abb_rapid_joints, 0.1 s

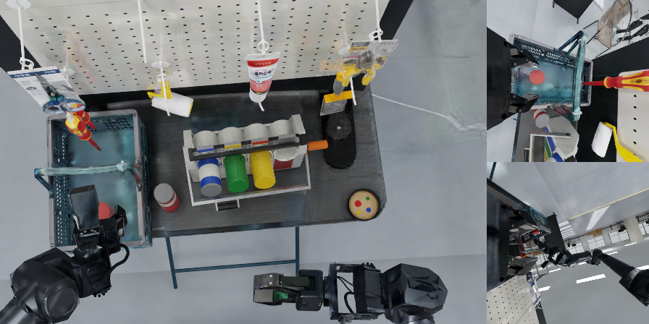R joints -6 -25 17 -84 35 -71 25, 336 -22 281, 8 100 -2, 30 0 95, 63. L joints -39 60 -57 -105 106 29 57, 500 291 203, 58 10 -81, 14 -99 -2, 61. Camera 280 4 1603, 22 -1 -97, -4 -100 0
T_ROB_R: MoveAbsJ [-5.8,-25.5,17.3,-84.4,35.0,-70.8,25.4], vmax, fine, tool0;
T_ROB_R: g_MoveTo 62.6;
T_ROB_L: MoveAbsJ [-39.2,60.3,-57.3,-105.3,105.9,28.7,56.7], vmax, fine, tool0;
T_ROB_L: g_MoveTo 61.5;

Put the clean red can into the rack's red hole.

T_ROB_R: MoveAbsJ [-5.8,-25.4,17.5,-84.6,35.0,-70.7,25.5], vmax, fine, tool0;
T_ROB_R: g_MoveTo 63.5;
T_ROB_L: MoveAbsJ [-35.5,58.4,-57.5,-112.5,103.8,20.2,65.3], vmax, fine, tool0;
T_ROB_L: g_MoveTo 55.0;
